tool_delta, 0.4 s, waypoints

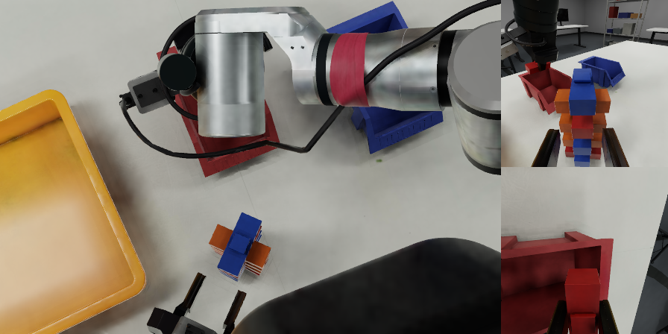R -55 880 321, -15 92 36, -36 -39 85, 26. L -39 857 26, 40 19 90, 92 0 -40, 41. Camera 1000, 0 98 20, 100 0 0

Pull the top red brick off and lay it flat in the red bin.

R498478553502500500482 L500500500500500500501
